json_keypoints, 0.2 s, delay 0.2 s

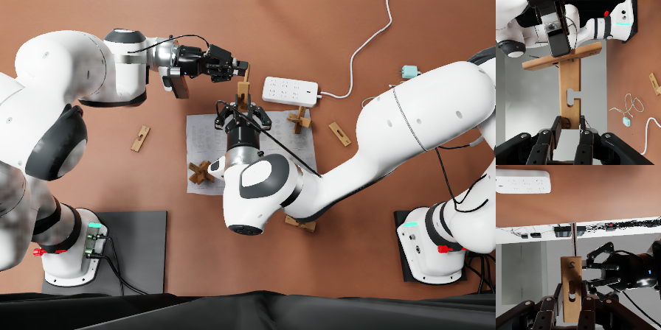R 279 29 323, 97 0 -24, 1 100 5, 27. L 376 28 313, -16 -99 0, 1 0 -100, 27. Camera -165 29 1102, 33 -1 -94, -1 -100 1
{"right": {"points": [162.5, 28.7, 351.5, 278.8, 5.7, 321.5, 279.2, 52.6, 323.6]}, "left": {"points": [395.4, 146.4, 313.1, 376.2, 28.0, 289.4, 375.8, 28.0, 336.3]}}

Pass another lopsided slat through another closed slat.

{"right": {"points": [161.9, 45.8, 348.0, 274.9, 17.3, 317.5, 278.1, 37.0, 317.6]}, "left": {"points": [395.4, 146.4, 313.0, 376.1, 28.0, 302.7, 375.9, 28.0, 322.7]}}
